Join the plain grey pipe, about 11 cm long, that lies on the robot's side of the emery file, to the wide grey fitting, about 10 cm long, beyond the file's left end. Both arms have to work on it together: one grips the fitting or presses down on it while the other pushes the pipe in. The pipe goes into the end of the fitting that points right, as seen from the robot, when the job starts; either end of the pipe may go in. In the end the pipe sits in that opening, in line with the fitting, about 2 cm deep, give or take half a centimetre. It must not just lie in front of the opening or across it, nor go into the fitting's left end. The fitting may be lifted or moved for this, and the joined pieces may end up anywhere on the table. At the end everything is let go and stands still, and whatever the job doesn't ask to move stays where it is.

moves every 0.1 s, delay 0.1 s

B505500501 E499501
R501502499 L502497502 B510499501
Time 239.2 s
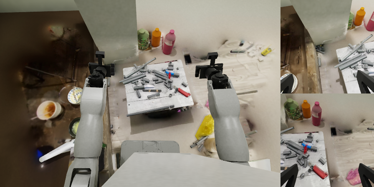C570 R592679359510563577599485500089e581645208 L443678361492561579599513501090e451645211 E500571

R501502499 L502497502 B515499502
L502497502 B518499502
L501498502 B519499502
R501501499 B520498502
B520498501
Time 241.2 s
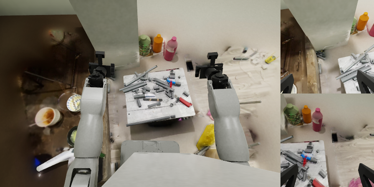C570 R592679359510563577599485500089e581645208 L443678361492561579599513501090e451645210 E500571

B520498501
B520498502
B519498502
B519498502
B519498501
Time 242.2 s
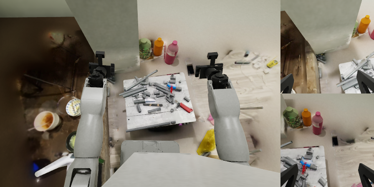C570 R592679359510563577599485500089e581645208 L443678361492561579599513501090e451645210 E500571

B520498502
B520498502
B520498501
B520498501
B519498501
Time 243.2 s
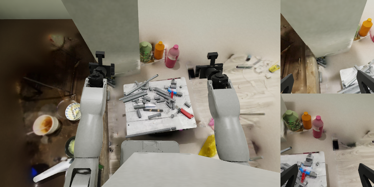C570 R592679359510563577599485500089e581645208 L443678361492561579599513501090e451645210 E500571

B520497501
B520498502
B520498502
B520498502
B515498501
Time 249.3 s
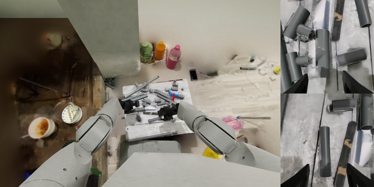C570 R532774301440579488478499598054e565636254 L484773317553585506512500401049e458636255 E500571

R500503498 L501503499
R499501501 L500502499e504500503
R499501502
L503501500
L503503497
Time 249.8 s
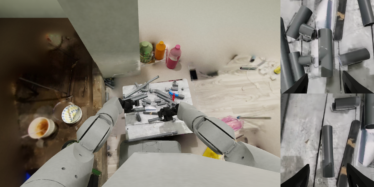C570 R532774300441580487478500597054e564636254 L484773318552585506511501401049e459636256 E500571

hold
Le498501501
L500500502e496501499
L497500502
L498501501
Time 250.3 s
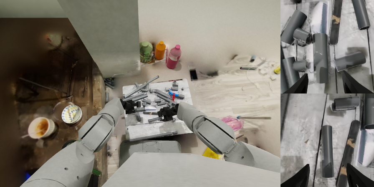C570 R532774300441580487477499597054e564636254 L486773317553585506511500401049e460636256 E500571

L498504496
L500503497
hold
L502500502
L502500502
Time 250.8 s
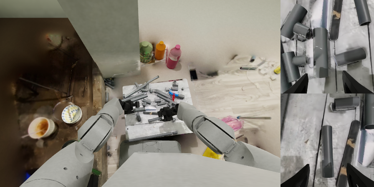C570 R532774300441580487477499597054e564636254 L484774316552585506511500401049e459636256 E500571

hold
hold
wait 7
R499503500500499500500 L506503501
R498505500 L511505503
R495509499500498501500 L521508505e511509503
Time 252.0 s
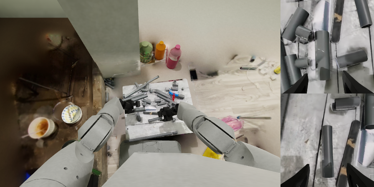C570 R532774300441580487477499597054e563636254 L485774317552585506511500401049e460636256 E500571

R493511498500497501500 L529509507e519509507
R493515497 L526514507
R494518497500498500500e515526487 L524518503
R492521503e529535479 L513523501
R496522502e531536479 L503525501e503523501
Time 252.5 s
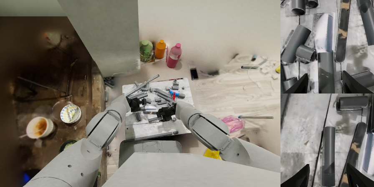C570 R527772301440579485472498596054e560634256 L497771321553584507511501401049e467633260 E500571

R511524488 L495523494
R512525485498500498500e505519495 L494519499
R502518493 L496516499
R494513502e499513503 L497516499
R496511504 L497515497
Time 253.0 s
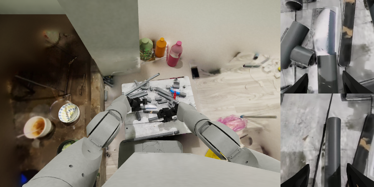C570 R531774298441579483472499596054e568638250 L497771321553585506510501401049e468633260 E500571

R499509503e498508504 L498511499
R500509503e498507504 L497511498
R500509502 L499510500e496511496
R500510501 L501510501e495513494
R500508500e497505504 L499508499
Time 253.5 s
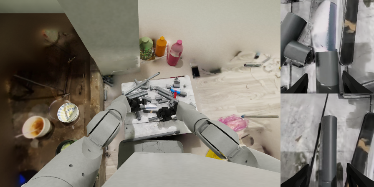C570 R529773299441579484472498596054e567637250 L497771321553585507511501401049e468633260 E500571

R500505500e496502505 L497507495
R501503498 L494506495e501501501
R500503497e499499503 L494505496e503498503
R501503496e498499503 L499503497
R501502499 L502502498
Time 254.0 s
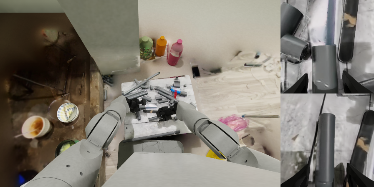C570 R530773300441579484472498596054e567638251 L495772319552585506511500401049e467634260 E500571

R500502499e500499503
R498501499 L498502499
hold
R501501502e499499504
R502502499e499499504 L499502499
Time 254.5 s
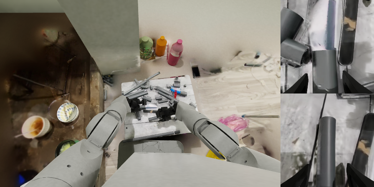C570 R529773299441579485472498596054e567638250 L496772320553585506511500401049e468634259 E500571

hold
R500502499e499499504
R499502497e498499504
hold
Re499499504
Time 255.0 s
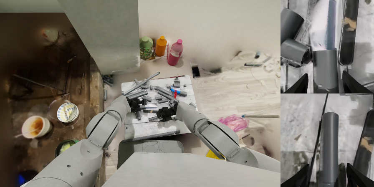C570 R530773299441579485473498596054e567638250 L496772320553585506511500401049e468633260 E500571

R499501499e498498505
R500501501e499498506
R500501502e498498506 Le497502497
R500501503 L501500503e493505492
L497501501e493504493
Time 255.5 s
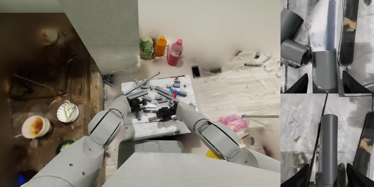C570 R529773299441579484473498596054e567638250 L497772320553585506511500401049e469633261 E500571

L494501501e493503496
L488502503e493502498
L489500507e494500501
L489500507
L490500507
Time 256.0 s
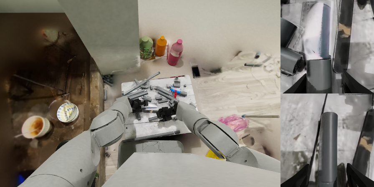C570 R530773299441579484472499596054e566637251 L499772318553584505510499401049e468634259 E500571

L493500507
L493500506
L492501505
L495501503
L497501503
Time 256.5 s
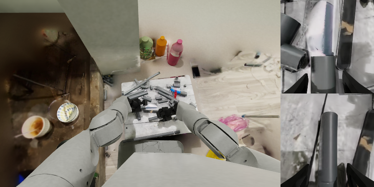C570 R530773299441579484472499596054e566637251 L498772319553585505510500401049e467634259 E500571

L498501502
Le503499501
Le504499501
Le504499501
Le505499501
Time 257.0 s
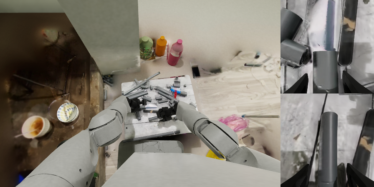C570 R530773299441579484472499596054e566637251 L496772320553585506511500401049e467634259 E500571

Le505499501
R500501500500500500460e504503497 L501501500500499500460
R500501500500500500460e504503497 L501501500500499500460
R502501500500500499460 L501501500500500500465e514498504
R502501501500500499475 L501501500500500500468e510499503
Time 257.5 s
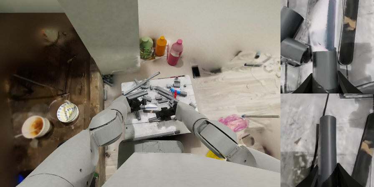C570 R528773299441579484472498596026e566637251 L496772320553585506511500401033e468634259 E500571

R502502499500500500475e499502499 L501501499500499500468
R501502497499500500475 L501503496500500500468
R499501498 L505502495e507502498
R497501498 L504500498
R499499500 L497499499
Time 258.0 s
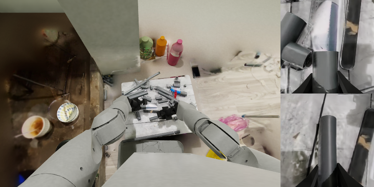C570 R530773300441579484472498596025e568638250 L498772320553584507512501401033e471632261 E500571

R500498500 L496498500
R499496499 L499494501
R504495499 L503491500
R506491499 L506487500e537488507
R505487499 L506484501e537487506
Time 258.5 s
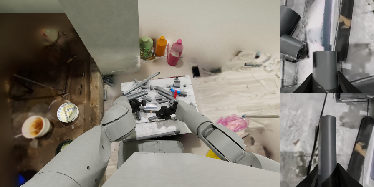C570 R528770300441579484472499596025e573639245 L495770318552585507512500401033e482629264 E500571

R504483499 L504480499
R505482498500501500490 L504477498
R507484494500503501490 L505479490
R507489495e500486494 L505485492e506482500
R505487495500503501490 L501485484500501500490
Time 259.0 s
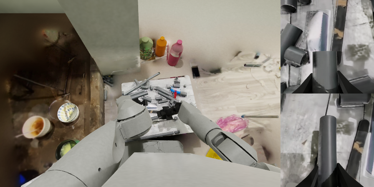C570 R530766298440579485474499597025e582642237 L498765316553585507511501401033e494624266 E500571

R502491495e498488497 L497491487e501487499
R501494495e499492497 L497493493e500490503
R501497499e500497498 L498496499e499493507
R505498494500503501490 L499497486
R504498494e497491499 L497496488e500492498
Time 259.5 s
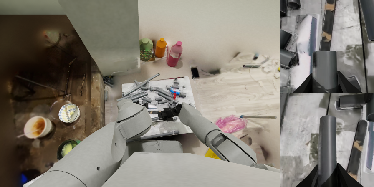C570 R531768297439578487477498597026e581641236 L499767311553585506511500401033e495624265 E500571

R504497494e498493499 L498495492e499491502
R505497491499502501490 L500496481500502500490
R505498494e496491501 L498497486e500492497
R505497494499502500490 L499496483
R502496499e499495499 L499497490e500494502
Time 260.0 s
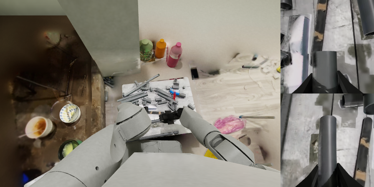C570 R533772292438577489481499598026e579642236 L499771304553585505509500400033e494625264 E500571

R500497500e499497499 L498497498e499494505
R503498494500503501490 L500497484
R504498495500503501490e497493500 L498497487e500494498
R507497489499504502490 L500496476499502500490
R504497495500503502490e496492501 L501498481e500494497
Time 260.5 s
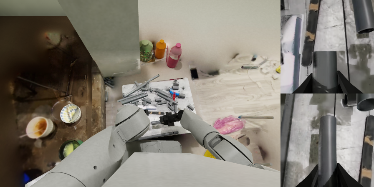C570 R534775290436577491485499599026e578642236 L499773300553585506509501400033e494625264 E500571

R505498492499503501490 L501497482
R502497497e497494501 L500497490e500494501
R499497500e498496501 L499497495e498494504
R502498495500503501490 L501497484
R503499494e494493503 L499497487e499494498
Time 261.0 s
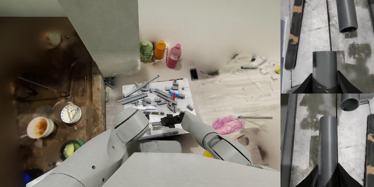C570 R535777287434575494489499599026e576642236 L501775293553584505508501400033e493626262 E500571

R506497490499504501490 L500497476500502500490
R503496495e492491505 L500498479e499495496
R503497495500502501490 L500498481
R500501492500502502490 L502501479
R498501492e486493512 L501500484e498497501
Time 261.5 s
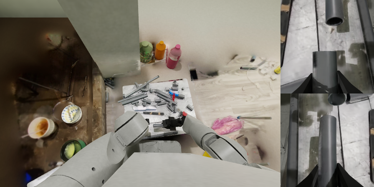C570 R538780284433574497495499600026e573642238 L501778286553585504507500400033e493628260 E500571

R496501495500502501490e487495510 L501502483e497499501
R497499502501502501490 L501501485e496498503
R496506499500503501490 L500505491
R494512493 L497509495500501500490
R492512495 L498510495
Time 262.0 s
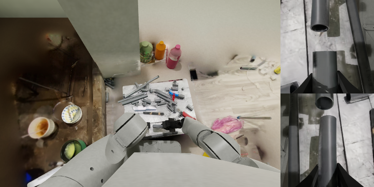C570 R537782283433574499497499600026e568641243 L503780280554584503506500400033e493629259 E500571

R490512497 L498510496
R492510498 L498509497
R494510499 L498508498
R495509499 L498507498e497506506
R494507499 L499505498e497503506
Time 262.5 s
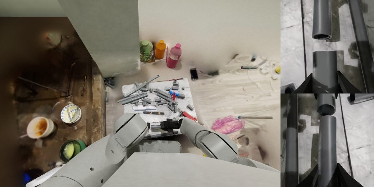C570 R533782282432573499497499600026e566640242 L502780280554584503505500400033e492628259 E500571

R494505498501500500490 L497504499
R496503498 L497503501
R498502497 L497501500
R499501499 L498501499
hold
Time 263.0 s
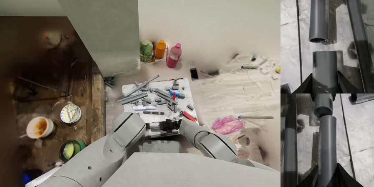C570 R531782281432573500498498600026e565641242 L502781278553585502505500400033e491629260 E500571

Re497499503
R503502498e495499506
R501503496e495498506
R498502495e495499505
R493501496
